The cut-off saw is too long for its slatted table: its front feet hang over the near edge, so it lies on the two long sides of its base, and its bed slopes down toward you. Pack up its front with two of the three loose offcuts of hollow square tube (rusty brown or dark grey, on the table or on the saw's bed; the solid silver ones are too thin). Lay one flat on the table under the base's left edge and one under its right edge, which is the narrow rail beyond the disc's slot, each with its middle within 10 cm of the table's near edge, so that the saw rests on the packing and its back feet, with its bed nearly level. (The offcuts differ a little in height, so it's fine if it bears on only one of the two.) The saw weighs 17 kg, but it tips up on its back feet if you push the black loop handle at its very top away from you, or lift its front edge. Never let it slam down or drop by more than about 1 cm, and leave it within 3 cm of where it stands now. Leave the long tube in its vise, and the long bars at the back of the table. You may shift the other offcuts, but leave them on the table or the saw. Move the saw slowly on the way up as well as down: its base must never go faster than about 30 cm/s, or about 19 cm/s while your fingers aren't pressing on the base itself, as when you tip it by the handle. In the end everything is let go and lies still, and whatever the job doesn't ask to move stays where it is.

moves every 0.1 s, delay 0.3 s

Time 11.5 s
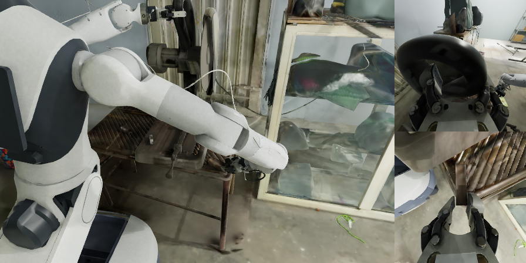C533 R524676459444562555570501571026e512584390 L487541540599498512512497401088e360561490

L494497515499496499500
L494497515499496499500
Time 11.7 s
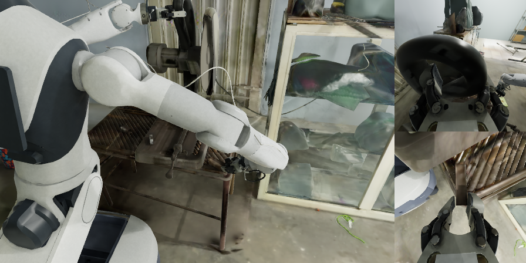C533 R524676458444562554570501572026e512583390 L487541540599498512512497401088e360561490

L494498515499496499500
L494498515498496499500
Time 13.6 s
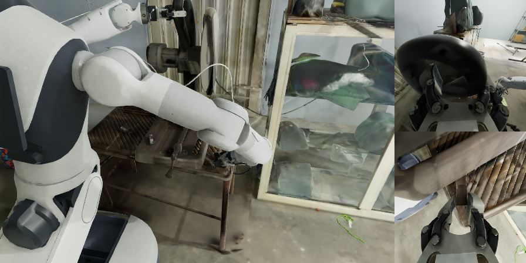C533 R512677469444563554570501572026e513582390 L487541540599498512512497401088e360560490

R496501504 L494497514499496499500
R498500503e502498504 L494497514499496499500
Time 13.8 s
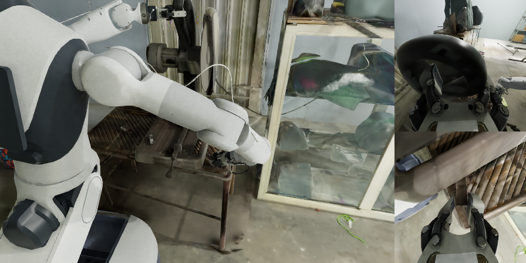C533 R512677469444563554570501572026e513583391 L487541540599498512512497401088e360560490

R499500502e502497504 L494498514499496499500
L494498514499496499500
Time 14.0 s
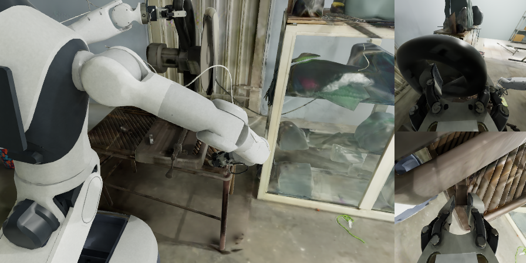C533 R511678470444563554570501572026e513583391 L487541540599498512512497401088e360560490

L494497514499496499500
L494497514499496499500
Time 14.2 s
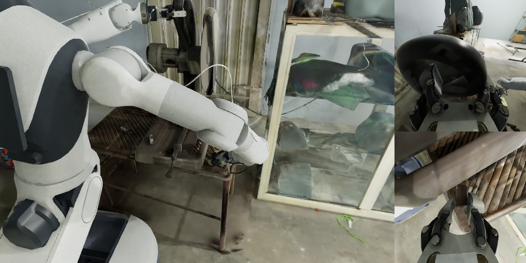C533 R511678470444562554570501572026e513583391 L487541540599498512512497401088e360560490

L494498514499496499500
L494498514499496499500
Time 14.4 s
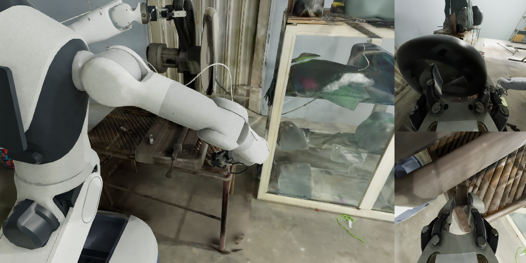C533 R511678470444562554570501572026e513582392 L487541540599498512512497401088e360560490

L494497514499496499500
R500500500500500500515 L494497514499496499500
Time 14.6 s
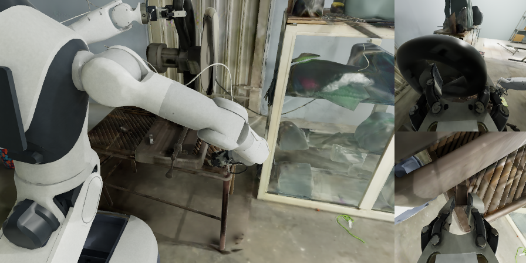C533 R511678470444562554570501572026e513582392 L487541540599498512512497401088e360560490

R500500500501500500515 L494498514499496499500
R500500500500500500513 L494498514499496499500
L494497514499496499500
L494497514499496499500
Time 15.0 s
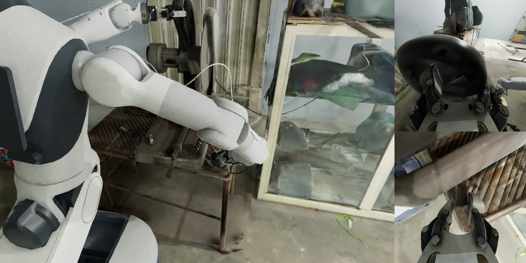C533 R511677471444562555570500572036e513582392 L487541540599498512512497401088e360560490

L494498514499496499500
L494498514499496499500
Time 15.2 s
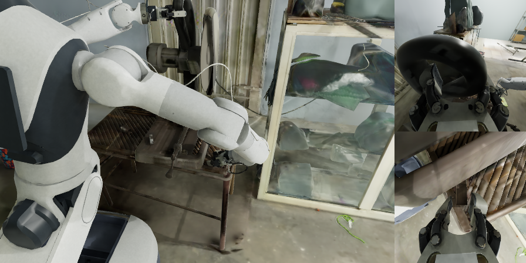C533 R511678470444562554570501572039e513582392 L487541540599498512512497401088e360560490

R503499497 L494498513499496499500
R507498494 L494498511499496499500
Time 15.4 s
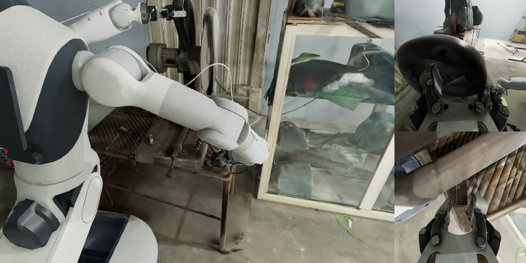C533 R511678470444562554570501572039e513582392 L487541540599498512512497401088e360560490

R513498488 L493498509500496498500
R516498485 L493499507500496498500
R517494484501502500500 L492499505500497498500
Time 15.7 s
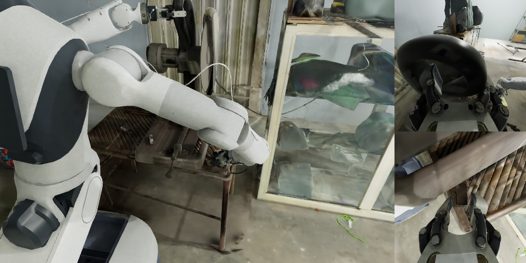C533 R512677470443562555570501572039e513582391 L487541540599498512512497401088e360561490

R516489485502504502500 L492500504501497499500
R513485486502505503500 L492500503501497499500
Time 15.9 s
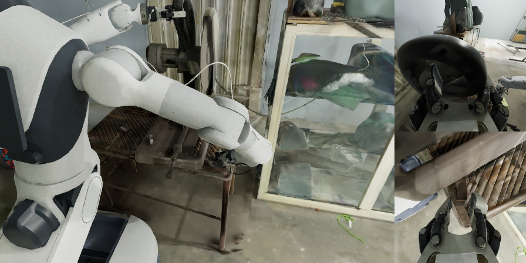C533 R514676467443562554570501572039e513581391 L487541539599497513512498401088e359562490

R511483489503507503500 L492500504501496498500
R509481489503507503500 L493500504501496498500
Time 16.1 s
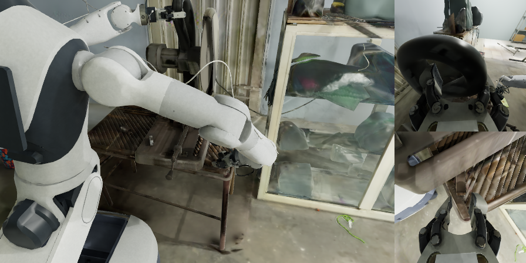C533 R517674464444560557572500570039e514579390 L486542537599497512512499401088e358564490

R508481489503506503500 L495500504501496499500e491502503
R504490492501503502500 L497500503500496499500e493500503
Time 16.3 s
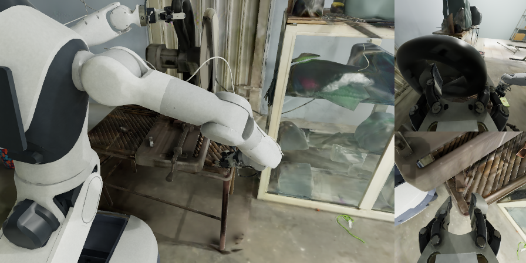C533 R520670463446557562576500566039e515575389 L486542535599497512512500401088e357565490

R500499494 L498500501500497499500
L500501496
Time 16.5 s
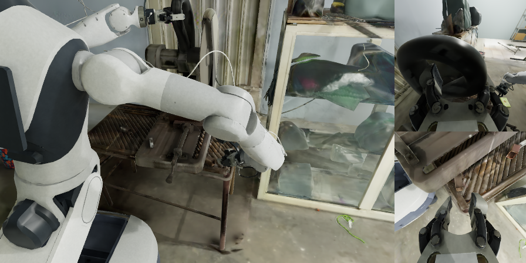C533 R522665461448553567579500562039e516571388 L486542533599496512512501401088e356566490

L502501492
L502501493
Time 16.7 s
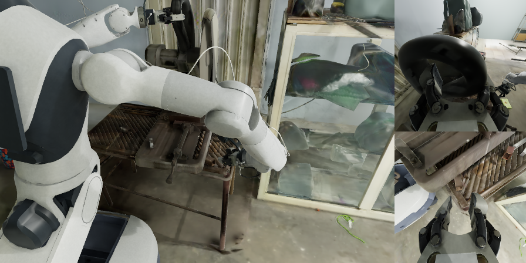C533 R522665460448553566579501561039e516570387 L486542533599495514514501401087e355566490

L502502493
L497502491
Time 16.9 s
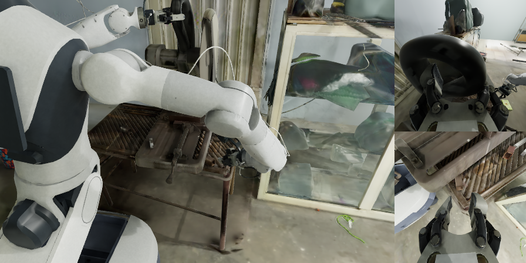C533 R522665460448553566579501561039e516570387 L485542533599495516516500401086e354567490

L493502487
L484502488
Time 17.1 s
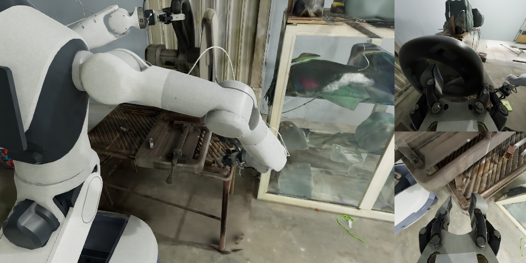C533 R522665460448553566579501561039e516570387 L486542532599494516516501401085e354567490

L478503490
L474502493
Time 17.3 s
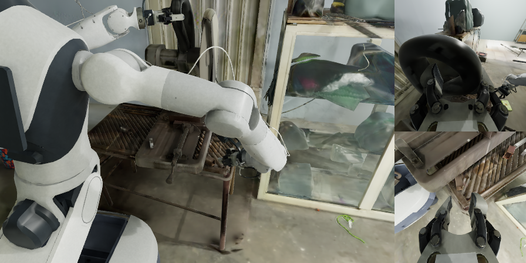C533 R522665460448553566579501561039e516570387 L484542531599495516516501401085e352569490

L474501492
L475500491500500500500
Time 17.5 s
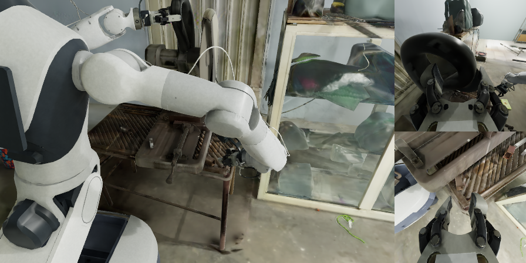C533 R522665460448553566579501561039e516570387 L479543529599495516516501401085e347571491

L475501491499498501500
L475500490499496501500
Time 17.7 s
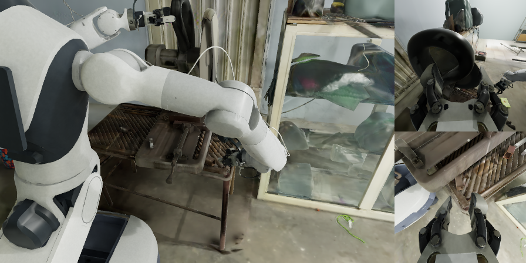C533 R522665460448553566579501561039e516570387 L474543528599495516516501401085e342573491

L475499489500494501500
L475499488500494502500
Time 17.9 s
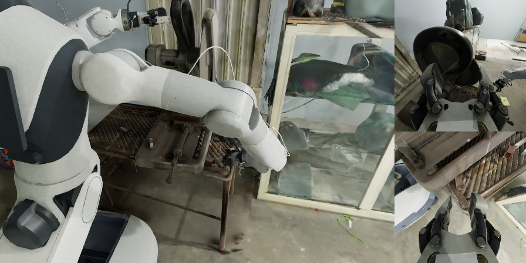C533 R522665460448553566579501561039e516570387 L468543528598496518518500402085e337575491

L475499488500494502514
L475498489500494502500
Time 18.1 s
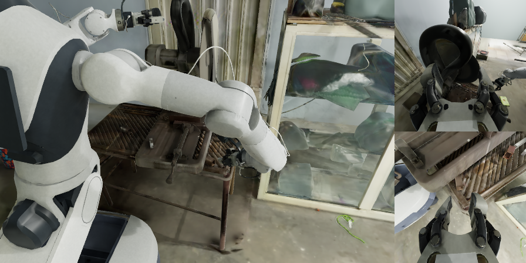C533 R522665460448553566579501561039e516570387 L463543527597497524524500403085e333577490

L475499488499494502495
L475498489500494501487
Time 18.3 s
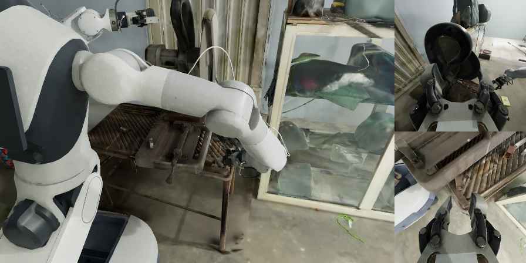C533 R522665460448553566579501561039e516570387 L457543525596499529529500404090e328578490

L475499488500494501491
L475499489500493502500
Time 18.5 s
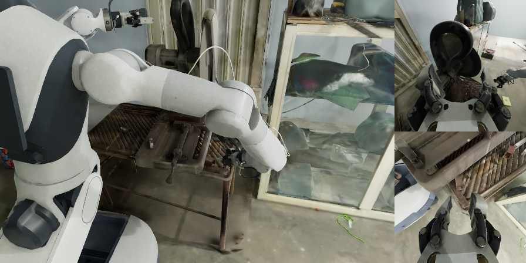C533 R522665460448553566579501561039e516570387 L452543524594501534534500406094e324579489

L475499489500494502500
L486498491
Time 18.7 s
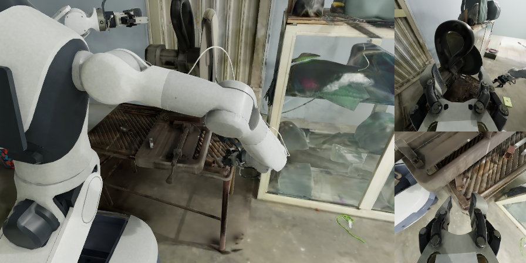C533 R522665460448553566579501561039e516570387 L447543522592502539539500408085e320579488

L488499493500497501500
L485500494499496501500
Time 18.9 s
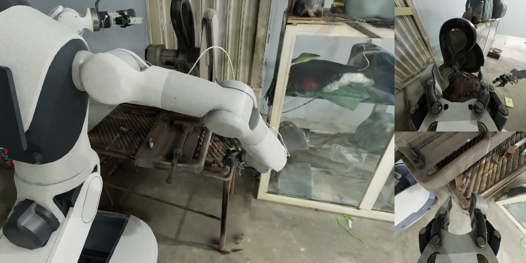C533 R522665460448553566579501561039e516570387 L441543521590504544544501410085e317579488

L485499492500497501500
L492500494
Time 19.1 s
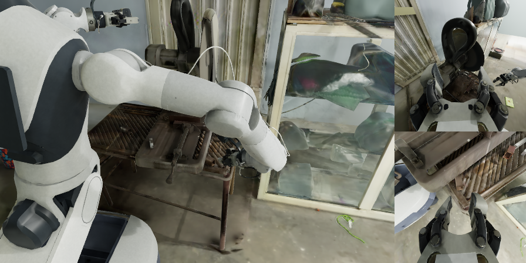C533 R522665460448553566579501561039e516570387 L439543520589505546546501411085e315579487

L494500495500498500500
L493500496
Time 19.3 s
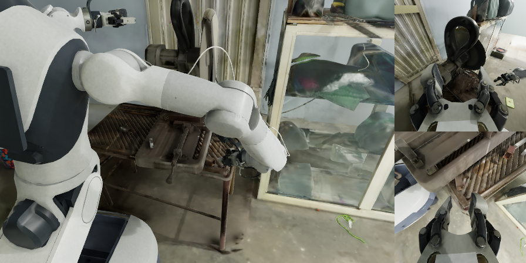C533 R522665460448553566579501561039e516570387 L435543519587506549549501413085e313579487

L494500494500499501500
L494500496
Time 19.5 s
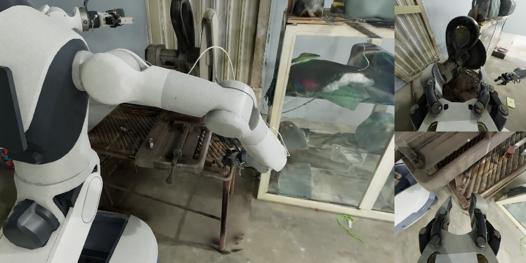C533 R522665460448553566579501561039e516570387 L434543519586505550550501414085e312579487

L496499496500499501500
L496499497
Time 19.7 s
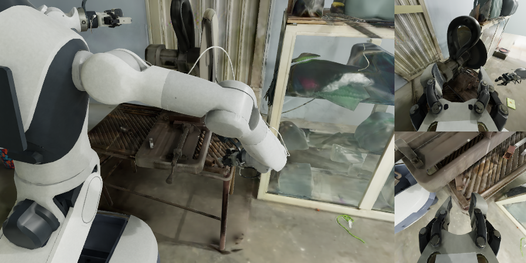C533 R522665460448553566579501561039e516570387 L432543518586506551552501414085e311579487

L496499495501499500500
L495499496
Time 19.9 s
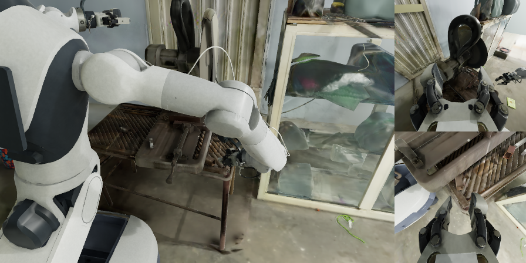C533 R522665460448553566579501561039e516570387 L431543518585507552553501415085e310579487

L498501496
L500501497
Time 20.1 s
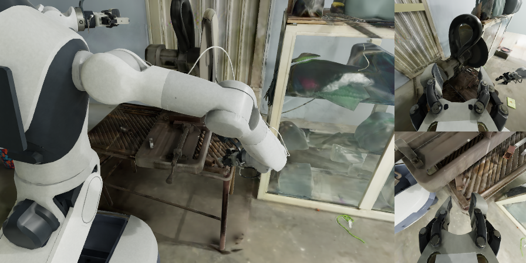C533 R522665460448553566579501561039e516570387 L430542518584507554554501416085e310578486

L501501497
L501501498
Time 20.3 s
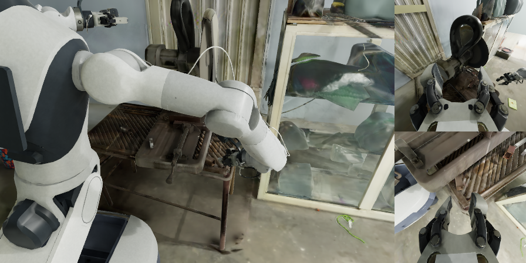C533 R522665460448553566579501561039e516570387 L429543518584507554554502416085e309578486

L501501498
L501500498
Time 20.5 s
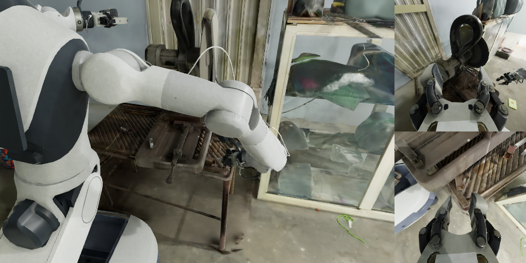C533 R522665460448553566579501561039e516570387 L429543517584507553553502416085e309578486

L501500498
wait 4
L502508504498499501500e501500500
L506532517493497503500e501504498
L509567532488495507500e500509495
L507603541483492510500e499513491
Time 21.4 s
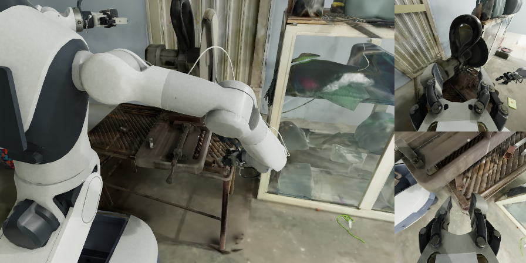C533 R522665460448553566579501561039e516570387 L429543517584507554554501416085e309579486

L500633542481490513500e498516489
L488655536481489516500e498517487
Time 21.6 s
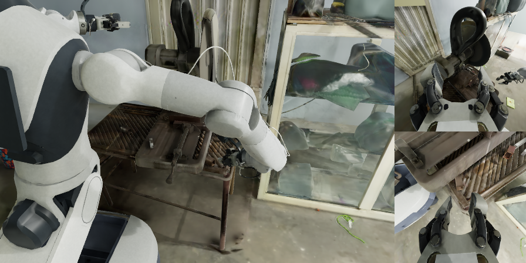C533 R522665460448553566579501561039e516570387 L431555523582514555556497417085e309580485

L488600519488493511500e499511492
L477603512490492513500e499511491
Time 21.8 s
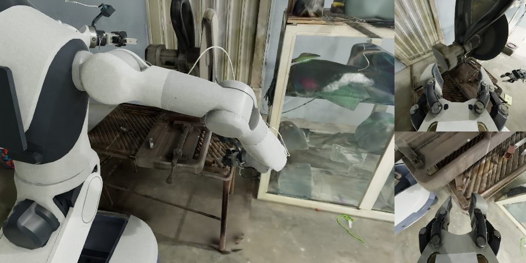C533 R522665460448553566579501561039e516570387 L432579532577527558562491422085e309583483

L463626511490490515500e499513488
L468602502491493513500e498510490
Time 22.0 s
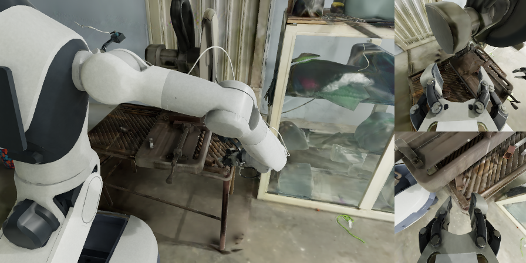C533 R522665460448553566579501561039e516570387 L429605536570541559568489427085e309586481

L464589497493494513500e498509491
L457591497495494513500e499509491
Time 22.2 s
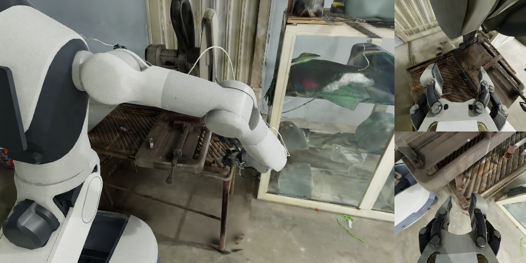C533 R522665460448553566579501561039e516570387 L423627539562550560573491433085e308588479

L448598490494494515500e497510489
L465558492497496510500e498506493
